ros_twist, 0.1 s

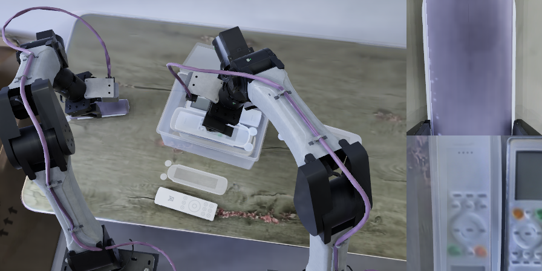R 361 33 138, 6 31 -95, 99 -16 0, 86. L 379 344 33, 3 -31 -95, -97 -22 4, 42. Camera -13 15 949, 36 5 -93, 13 -99 0

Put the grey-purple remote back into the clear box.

right_twist: {linear: {x: 0.031, y: -0.253, z: 0.011}, angular: {x: 0.14, y: -0.09, z: -0.01}}
right_gripper: {position: 0.086}
left_twist: {linear: {x: -0.006, y: -0.053, z: 0.239}, angular: {x: 0.03, y: -0.02, z: -0.02}}
left_gripper: {position: 0.027}
